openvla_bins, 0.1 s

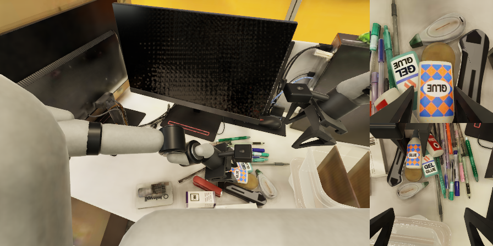R 271 24 459, -43 59 69, 12 -71 69, 78. L 149 152 555, 70 53 47, -19 78 -59, 46. Base. Camera 538, 0 -69 -72

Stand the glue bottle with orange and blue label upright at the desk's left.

128 128 128 128 128 128 222 128 129 128 128 128 128 132 128 128 128
